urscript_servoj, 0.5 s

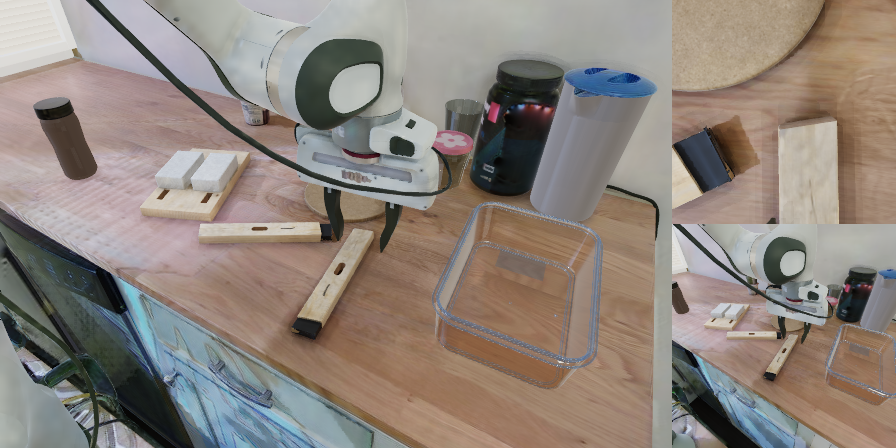R joints -17 -6 0 -140 -1 136 25, 451 -135 57, -1 0 -100, 9 -100 0, 65. Camera 1 -349 468, 68 40 -62, 49 -87 -1
servoj([-0.2927, -0.1073, 0.0040, -2.4508, -0.0204, 2.3698, 0.4314])
rq_move(46)

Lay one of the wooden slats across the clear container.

servoj([-0.2937, -0.1962, 0.0034, -2.6278, -0.0218, 2.4562, 0.4224])
rq_move(45)
